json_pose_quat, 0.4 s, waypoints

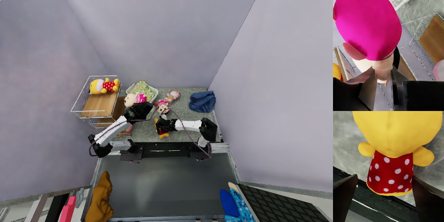R 151 27 78, 35 33 -88, 35 -91 -20, 86. L 265 228 335, 85 23 -47, -46 -11 -88, 21. Camera -174 10 971, 52 -2 -86, -2 -100 1
{"right": {"position": [0.151, 0.027, 0.078], "rotation": [0.139, -0.956, -0.153, -0.207], "gripper": 0.086}, "left": {"position": [0.265, 0.228, 0.335], "rotation": [0.411, -0.677, 0.527, -0.306], "gripper": 0.021}}

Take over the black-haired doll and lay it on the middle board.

{"right": {"position": [0.155, 0.019, 0.084], "rotation": [0.127, -0.959, -0.139, -0.212]}, "left": {"position": [0.264, 0.245, 0.340], "rotation": [0.471, -0.659, 0.513, -0.286], "gripper": 0.000}}
